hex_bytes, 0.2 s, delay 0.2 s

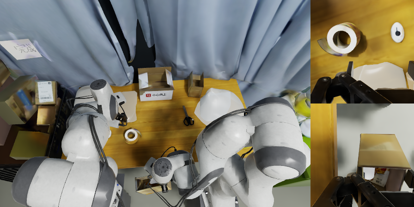R 39 1069 159, 3 100 2, 14 2 -99, 67. L -227 966 453, 3 100 -3, -97 4 24, 87. Camera 1127, 0 86 51, 100 0 0

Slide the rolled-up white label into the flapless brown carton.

8097306CB7E67A47CA3E78007FC8058037FC80B016
